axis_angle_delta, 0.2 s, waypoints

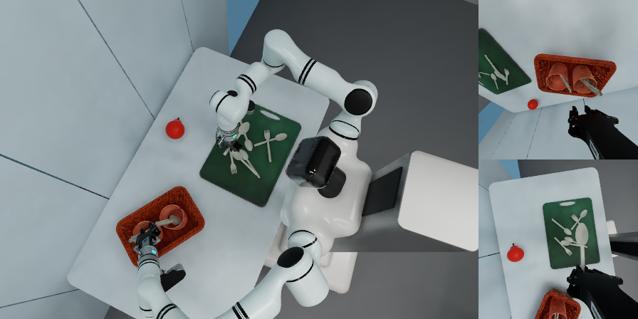R 308 -75 261, 0 0 -100, -98 20 0, 9. L 459 296 228, 50 -41 -77, 49 86 -13, 28. Camera 138 242 1312, 11 -26 -96, -92 -39 0

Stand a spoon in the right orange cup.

right position: 0.0 0.0 0.0; rotation: 0.44 -0.83 0.33 0.1; gripper: 0.0
left position: -2.3 -4.8 1.3; rotation: -0.90 0.42 0.08 13.4; gripper: 2.8
